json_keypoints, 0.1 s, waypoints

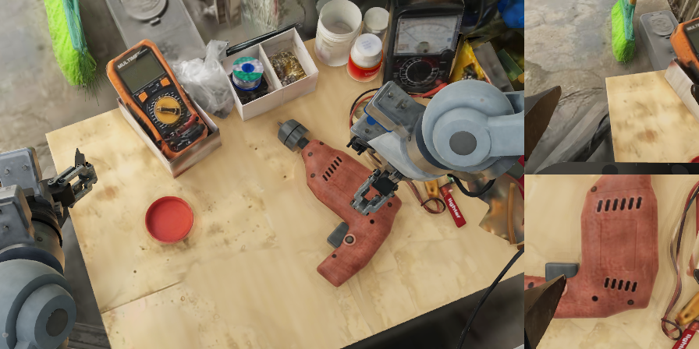R 366 -206 97, 20 11 -97, 49 -87 0, 101. L 540 220 202, 80 -10 -59, -14 -99 -3, 101. Camera 124 73 1014, 32 -14 -94, -39 -92 0
{"right": {"points": [341.7, -220.3, 213.6, 336.0, -153.5, 97.0, 395.2, -259.5, 96.6]}, "left": {"points": [444.1, 231.6, 273.0, 531.7, 160.0, 200.2, 548.4, 280.2, 203.5]}}

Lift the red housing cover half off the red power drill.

{"right": {"points": [348.6, -215.6, 209.8, 341.0, -150.1, 92.6, 400.8, -255.7, 92.6]}}
